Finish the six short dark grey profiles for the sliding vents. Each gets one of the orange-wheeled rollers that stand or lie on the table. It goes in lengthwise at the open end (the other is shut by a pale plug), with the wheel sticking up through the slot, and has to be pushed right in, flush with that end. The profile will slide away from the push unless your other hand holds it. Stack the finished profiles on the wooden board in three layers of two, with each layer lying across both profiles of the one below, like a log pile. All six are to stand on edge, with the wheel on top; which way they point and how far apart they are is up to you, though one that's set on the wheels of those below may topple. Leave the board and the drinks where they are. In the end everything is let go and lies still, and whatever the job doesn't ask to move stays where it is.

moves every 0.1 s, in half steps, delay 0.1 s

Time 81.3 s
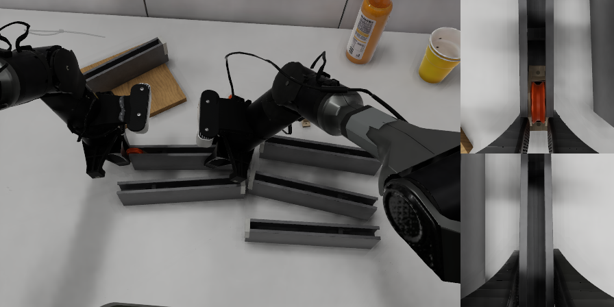C562 R491664333443582497498502600021 L457664332525597498502498400013

L504506504
L504506504
L504508504
L502506502
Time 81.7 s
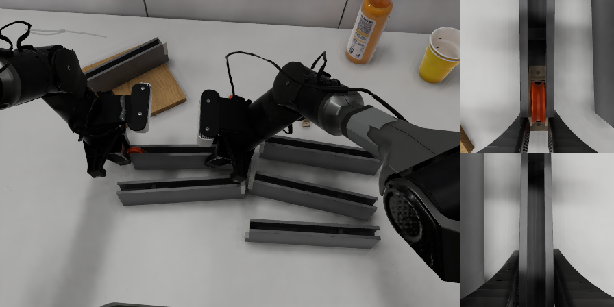C562 R491664333443582497499502600021 L457664333525597498502498400014

L502506500
L502506498
L502506498
L500506498
L502506498
L502506498
L500506498
L502506498
L502506498
L502506498
L502506498
L500506498
L500506500498502500515
L500506500498502500515
L500506498498502500512
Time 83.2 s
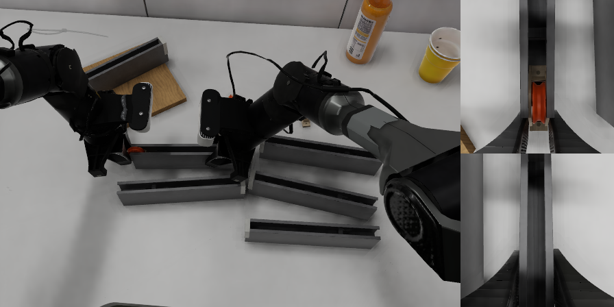C562 R491664333443582497499502600021 L457665333524597498501497400021

hold
R507500505 L498496504
R509500505 L496496504
R509500505 L480498504
R506500503 L464500503
R504500504 L450502503
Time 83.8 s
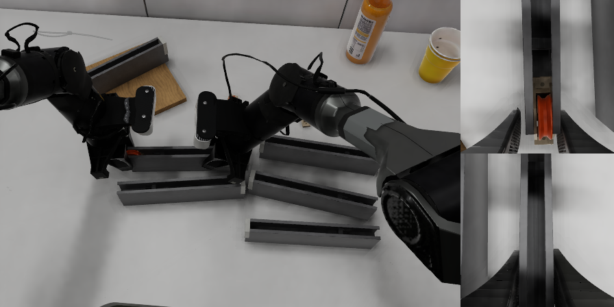C562 R490664332443582497498502600021 L458665332524597497500497400027

R504500504 L442504501500500500500
R504500504 L458500502
R504500504 L474496502
R504500504 L486494499
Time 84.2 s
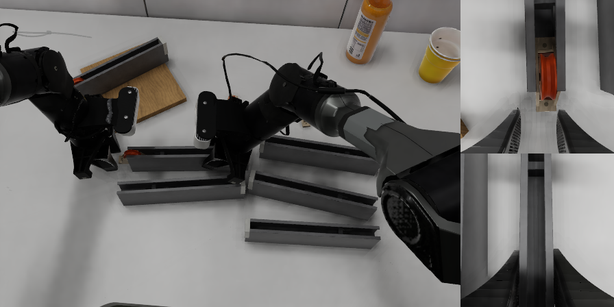C562 R490664332443582497498502600021 L451667333524597496500496400027

R504500504 L492494499
R504500504 L492494499500500500480
R504500504 L492494499500498500480
R504500502 L492492501502498500491
